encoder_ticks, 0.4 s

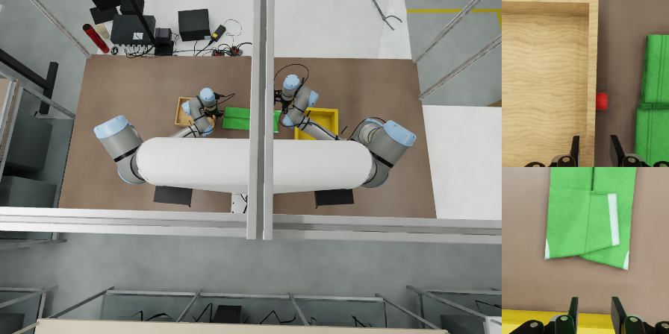R joints 46 -52 101 -103 119 -33, 500 -190 194, 0 0 -100, 100 -1 0, 33. L joints -43 -119 -91 -99 -117 -55, 497 263 61, 0 0 -100, -6 -100 0, 31. Camera -196 13 1655, 21 0 -98, 1 -100 0
2570,1459,3195,881,3406,1673,33,1563,698,1018,922,722,1417,31

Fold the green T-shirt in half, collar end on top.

2570,1459,3195,881,3406,1673,34,1564,657,1048,931,723,1419,32
